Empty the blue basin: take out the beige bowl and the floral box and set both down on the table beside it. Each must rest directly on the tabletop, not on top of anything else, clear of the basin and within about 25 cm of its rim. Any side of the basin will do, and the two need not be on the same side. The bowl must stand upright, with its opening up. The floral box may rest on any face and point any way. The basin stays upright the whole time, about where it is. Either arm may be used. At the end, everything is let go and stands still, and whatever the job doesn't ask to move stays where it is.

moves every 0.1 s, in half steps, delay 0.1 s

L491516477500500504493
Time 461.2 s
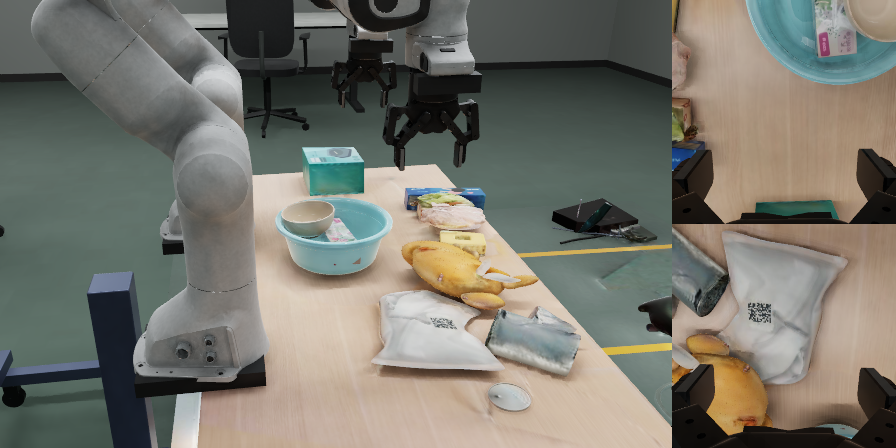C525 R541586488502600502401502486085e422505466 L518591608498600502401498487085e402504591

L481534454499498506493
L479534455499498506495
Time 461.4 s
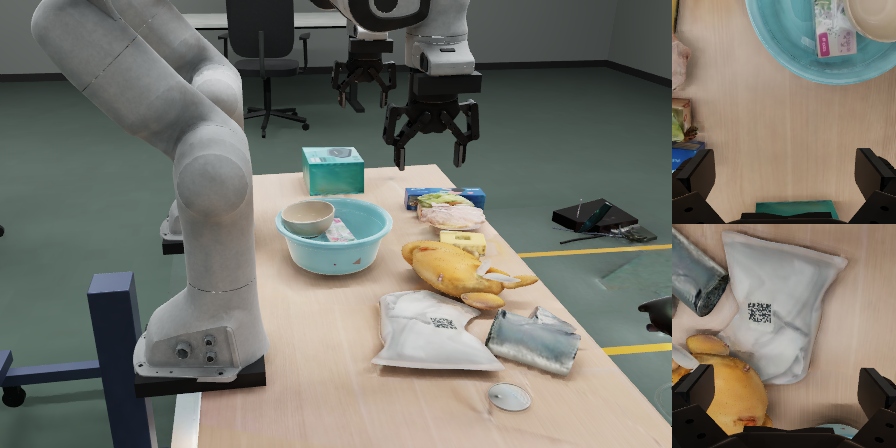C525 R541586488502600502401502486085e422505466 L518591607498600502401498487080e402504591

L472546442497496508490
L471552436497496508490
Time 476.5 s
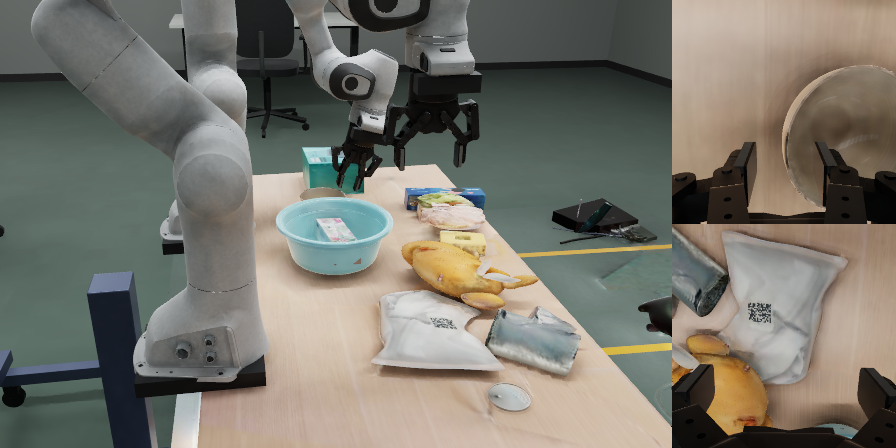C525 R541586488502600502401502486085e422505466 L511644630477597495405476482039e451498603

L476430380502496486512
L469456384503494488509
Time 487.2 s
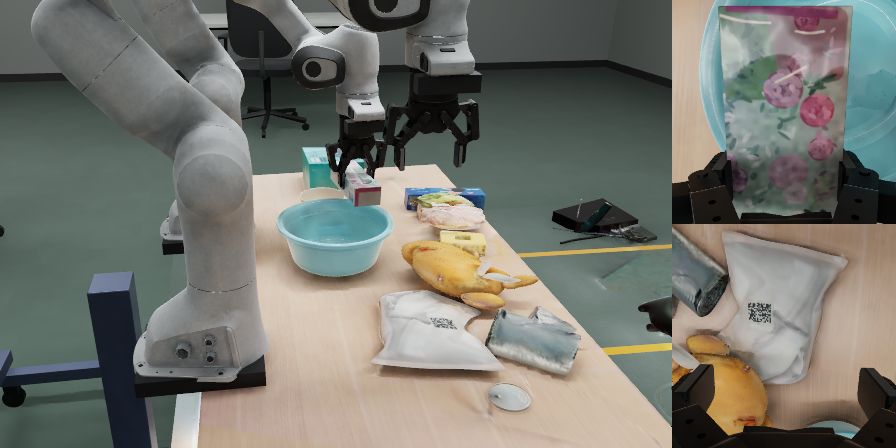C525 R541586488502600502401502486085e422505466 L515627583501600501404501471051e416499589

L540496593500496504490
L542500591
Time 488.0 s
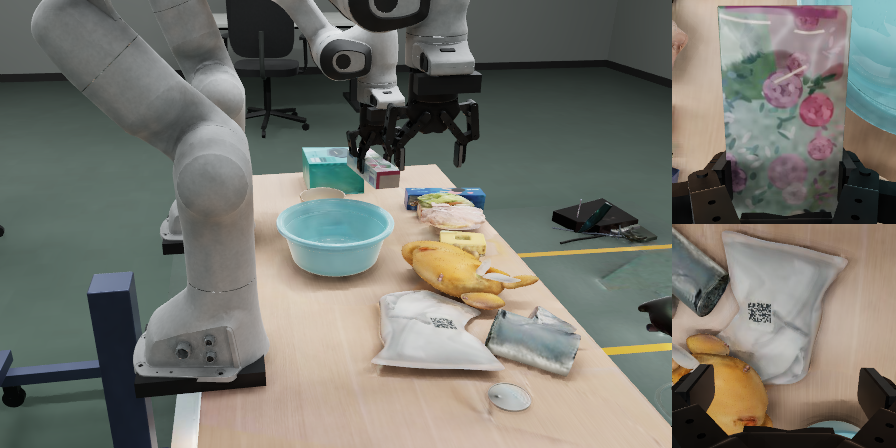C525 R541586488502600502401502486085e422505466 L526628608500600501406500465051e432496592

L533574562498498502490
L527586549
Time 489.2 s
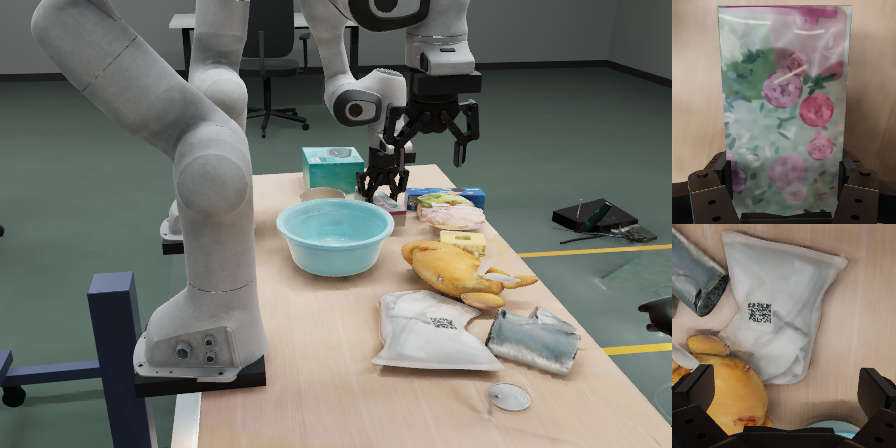C525 R541586488502600502401502486085e422505466 L532657618498600500407498464051e468502605

L505520509
L505520509
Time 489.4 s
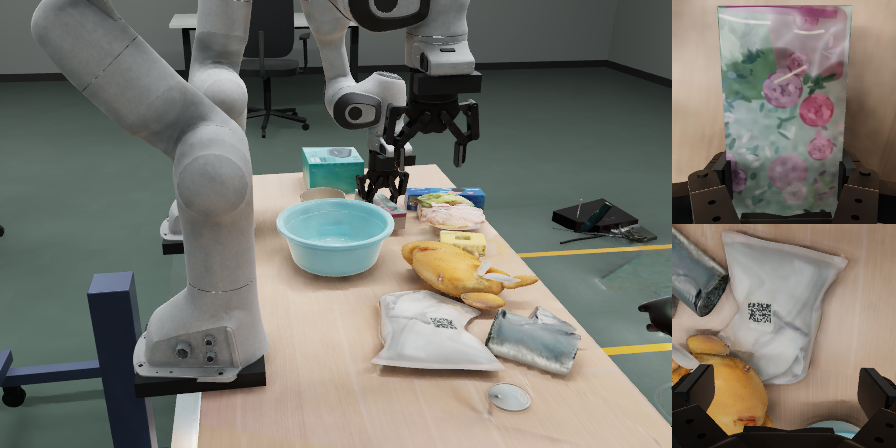C525 R541586488502600502401502486085e422505466 L532659618498600500407498464051e470503606

L505520507
L505518507
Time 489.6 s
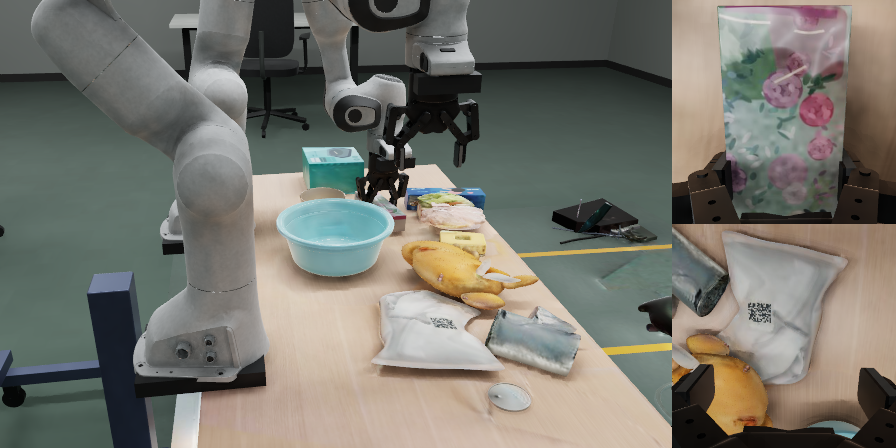C525 R541586488502600502401502486085e422505466 L532661618498600500407498464051e472504606

L505512507
L505506507
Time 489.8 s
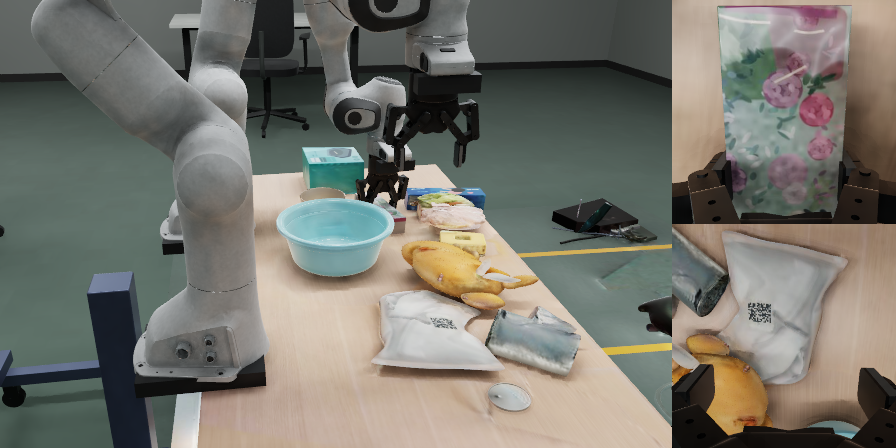C525 R541586488502600502401502486085e422505466 L532662619498600500407498464051e473505607

L503504506
L503504506
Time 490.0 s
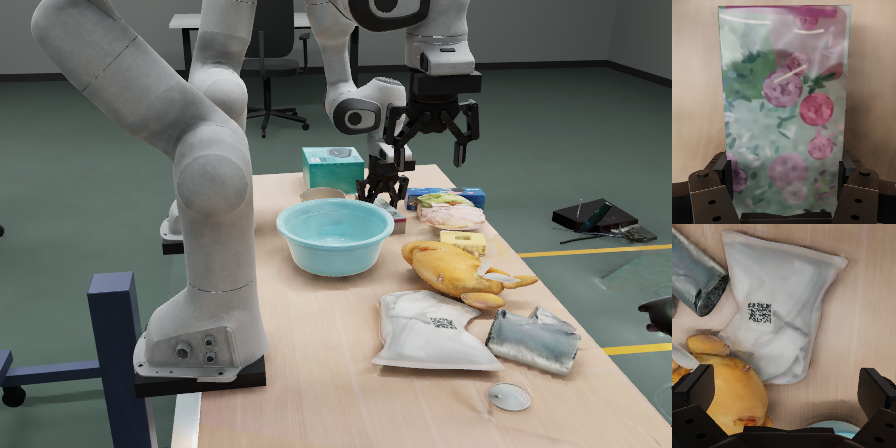C525 R541586488502600502401502486085e422505466 L532662619498600500407498464051e473505607

L502504504
hold
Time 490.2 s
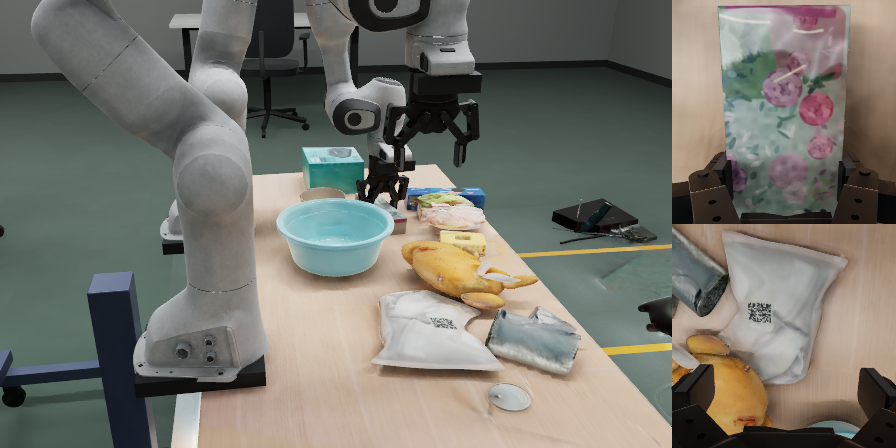C525 R541586488502600502401502486085e422505466 L532662619499600500407499463050e473505607

hold
L500502500500500500525
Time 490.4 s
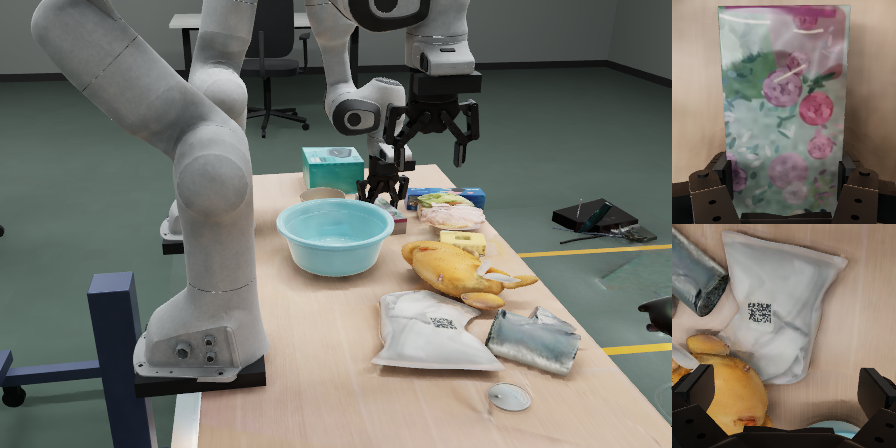C525 R541586488502600502401502486085e422505466 L532662619499600501407499463050e473505607

L500502500500500500525
L498502500500500500525
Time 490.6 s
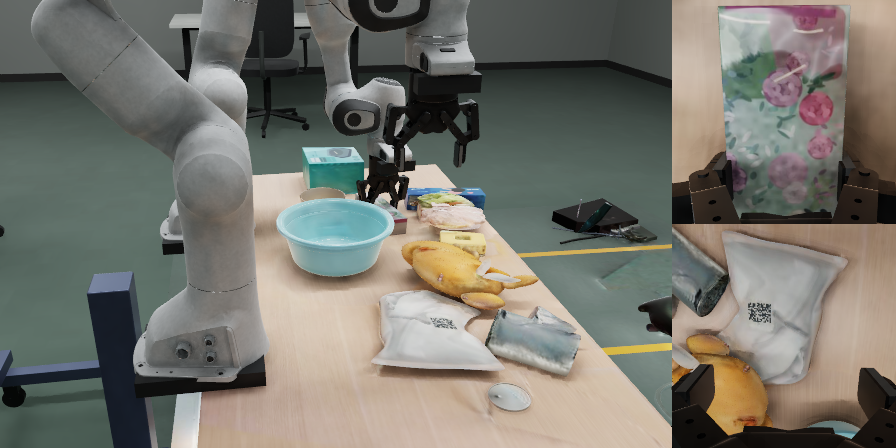C525 R541586488502600502401502486085e422505466 L532662619499600501407499463054e473505607

L500500500500500500519
L500498498500500500510
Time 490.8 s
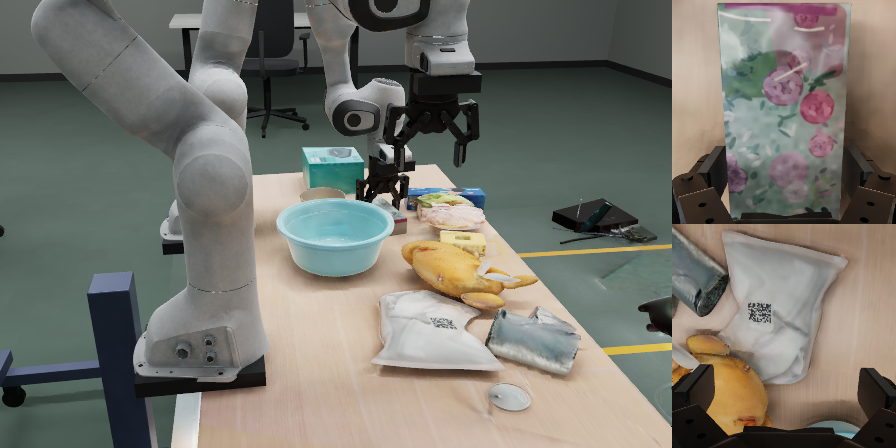C525 R541586488502600502401502486085e422505466 L532663619499600501407499463074e474505607

L500496498
L500496498
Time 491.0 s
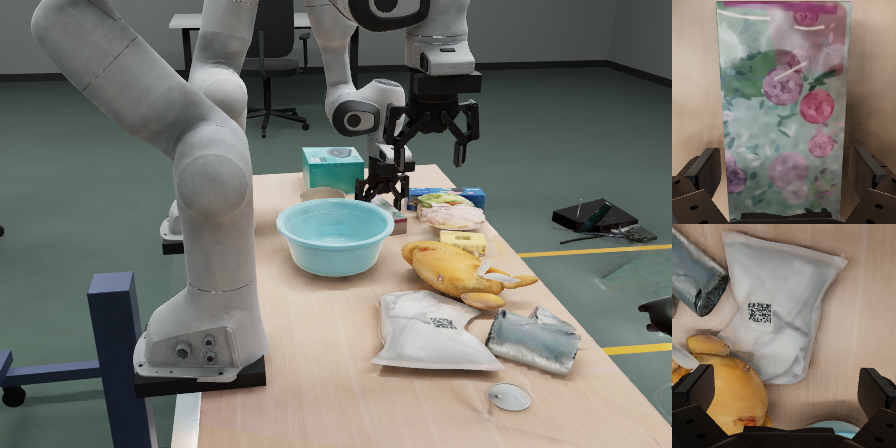C525 R541586488502600502401502486085e422505466 L532663619499600501407499463076e474505607

L500496498
L500496498
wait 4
L498476500
L498454500
L496416500
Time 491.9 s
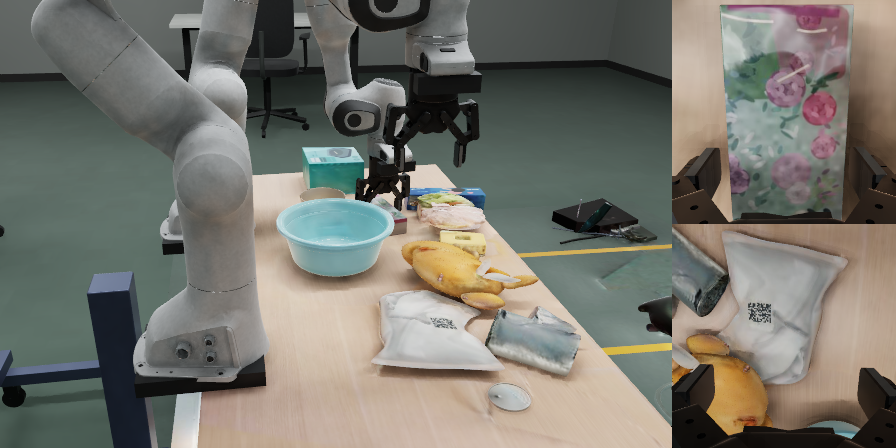C525 R541586488502600502401502486085e422505466 L533662619500600501407500463076e473505607

L492384499
L490360499498500500505
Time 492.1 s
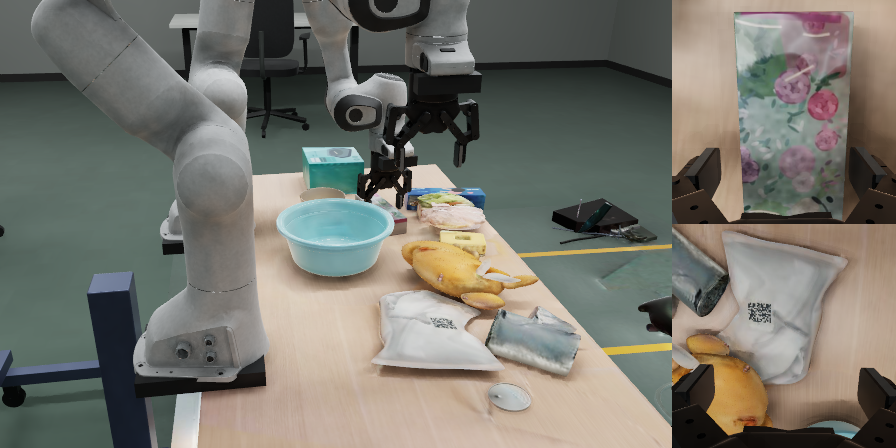C525 R541586488502600502401502486085e422505466 L534657619499600501407500463076e469503605

L486348498498502500505
L480354500498502500507
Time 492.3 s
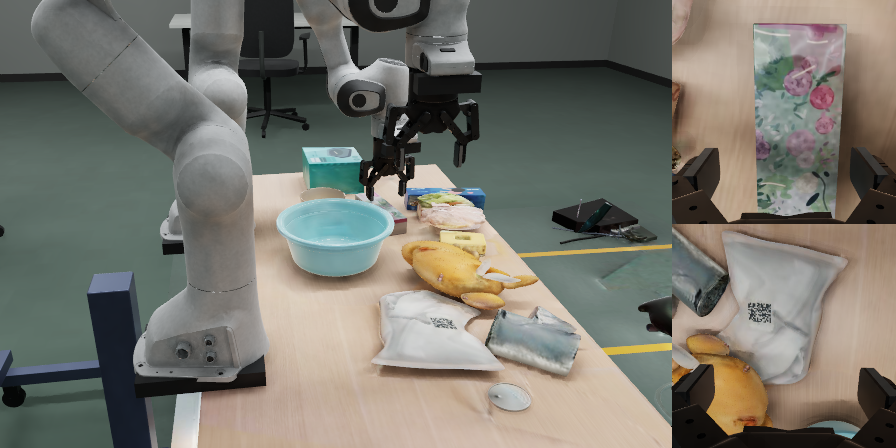C525 R541586488502600502401502486085e422505466 L535648619500600502407500462079e460500602

L476368497
L476412495
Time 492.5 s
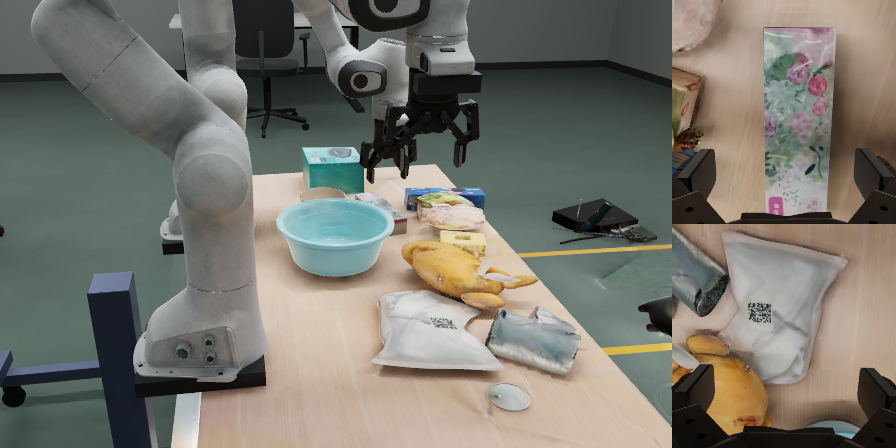C525 R541586488502600502401502486085e422505466 L535637620500600503408501462083e450497599

L479452493494504501500
L481484492494504503500
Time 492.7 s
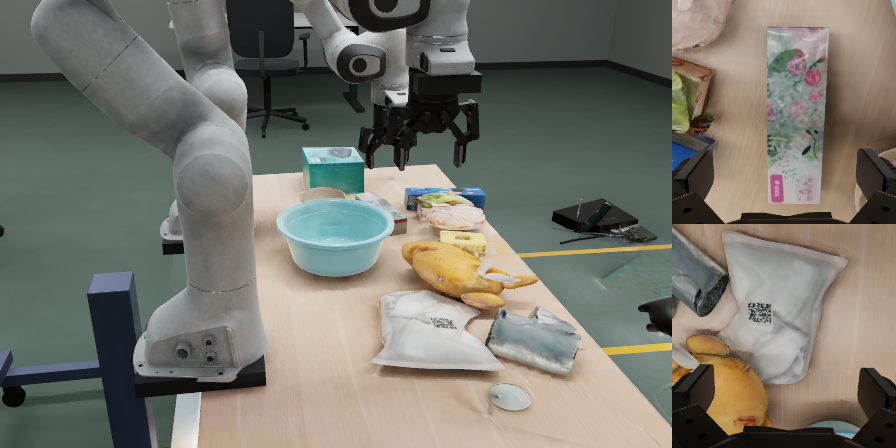C525 R541586488502600502401502486085e422505466 L535629620501600503408502462084e443496596

L483502492494504503500
L485508492494504503500
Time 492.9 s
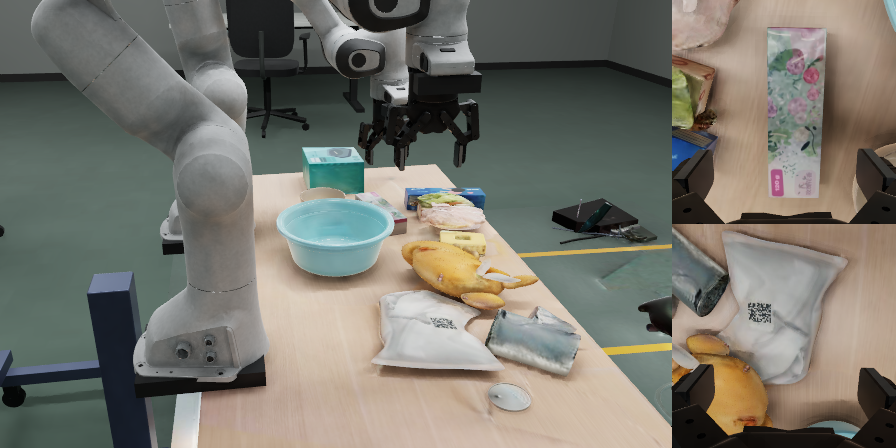C525 R541586488502600502401502486085e422505466 L534627620501600503408502462084e441496595

L485506492494504503500
L489504495496502504500
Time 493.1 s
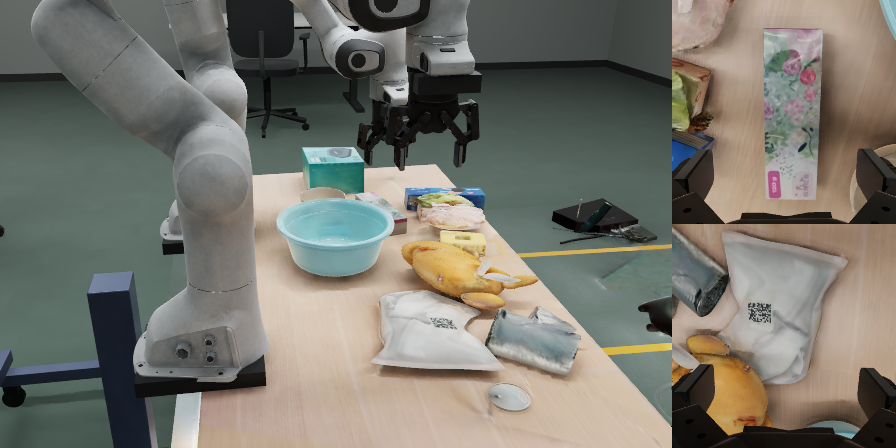C525 R541586488502600502401502486085e422505466 L533628620500600502407501462084e441496595

L494500497
hold
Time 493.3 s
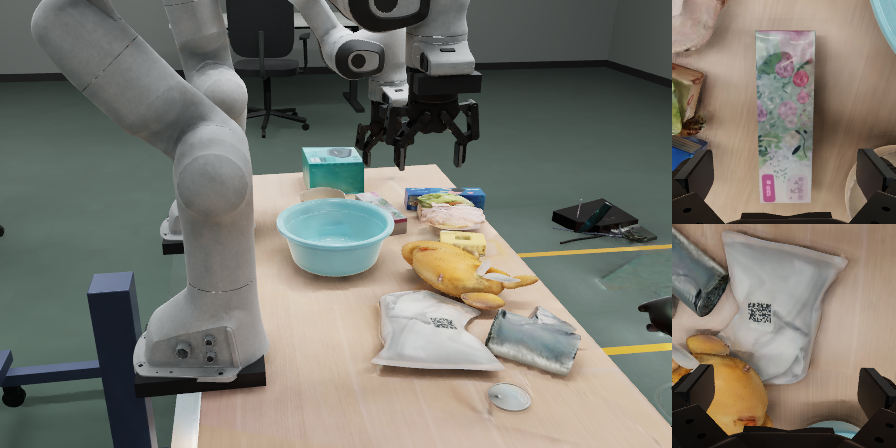C525 R541586488502600502401502486085e422505466 L532629619499600501407500463084e441496595

hold
hold
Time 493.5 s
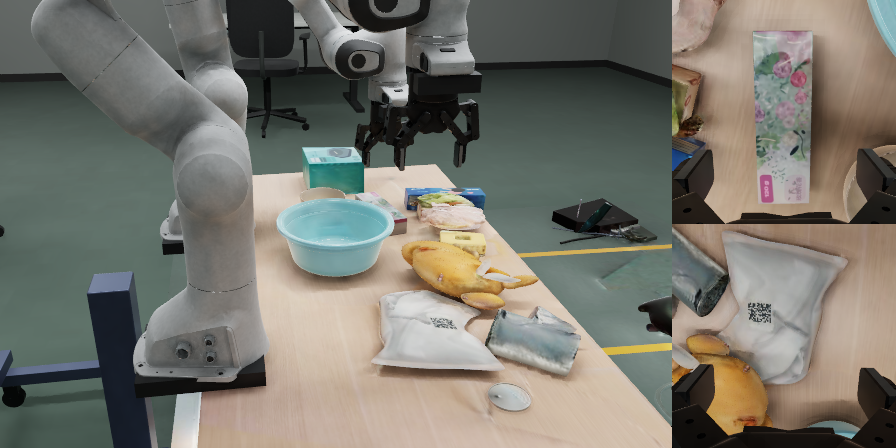C525 R541586488502600502401502486085e422505466 L532629619499600501407499463084e441496595

hold
hold
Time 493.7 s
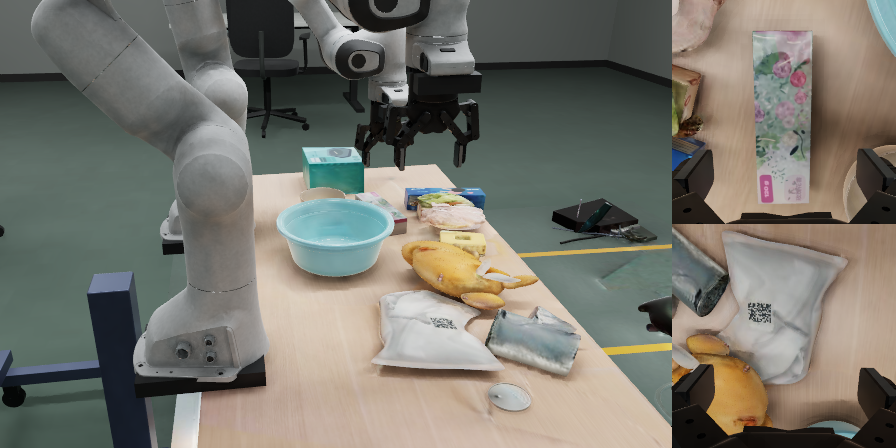C525 R541586488502600502401502486085e422505466 L532629619499600501407499463084e441496595

hold
hold
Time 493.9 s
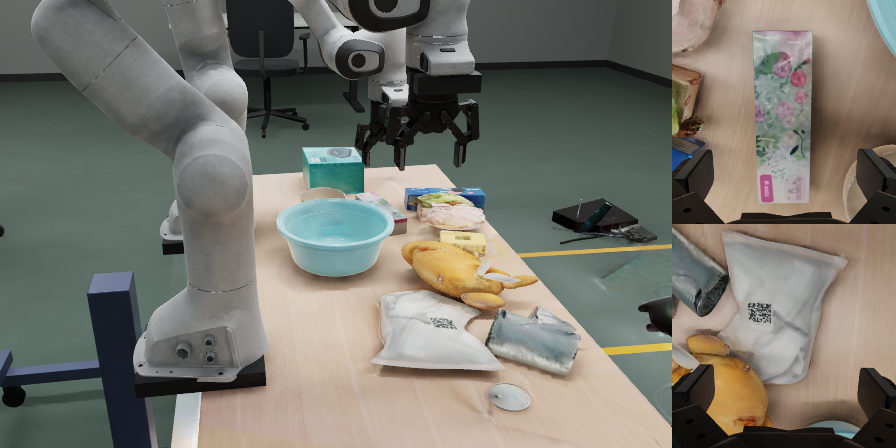C525 R541586488502600502401502486085e422505466 L532628619499600501407499463084e441496595

hold
hold
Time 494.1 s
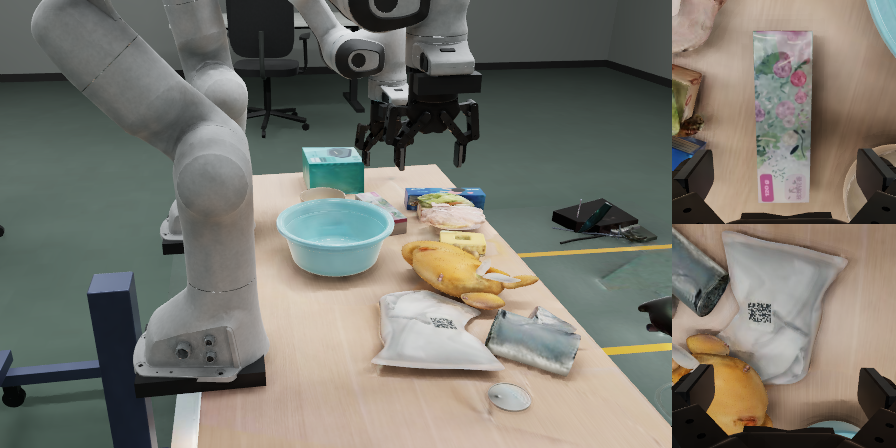C525 R541586488502600502401502486085e422505466 L532628619499600501407500463084e441496595

hold
hold
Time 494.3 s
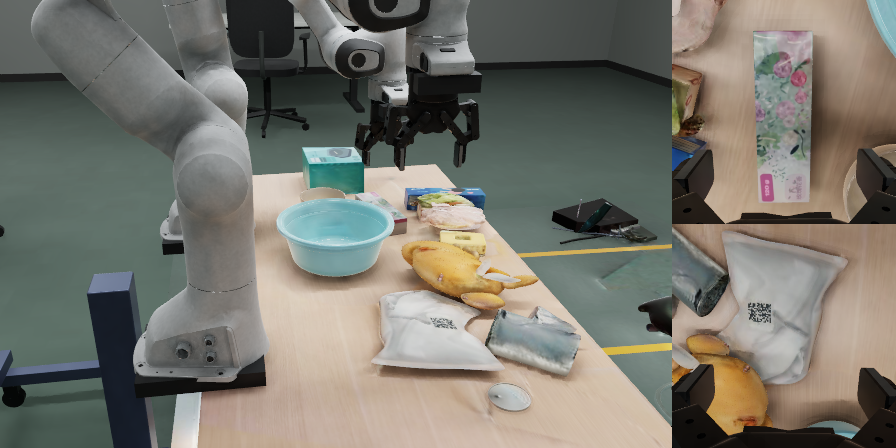C525 R541586488502600502401502486085e422505466 L532628619499600501407500463084e441496595

hold
hold
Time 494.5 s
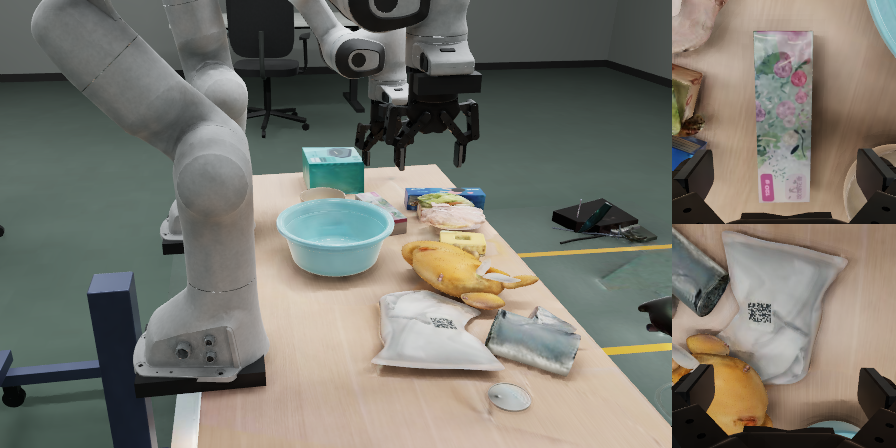C525 R541586488502600502401502486085e422505466 L532628619499600501407500463084e441496595

hold
hold
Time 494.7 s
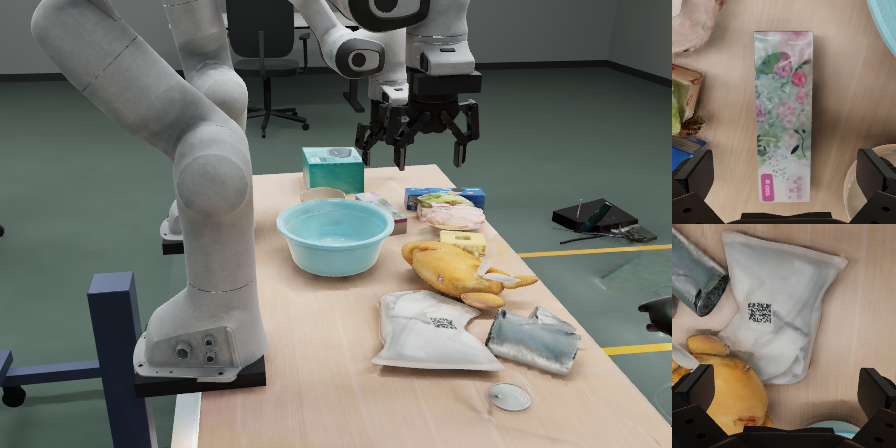C525 R541586488502600502401502486085e422505466 L532628619499600501407500463084e441496595

done
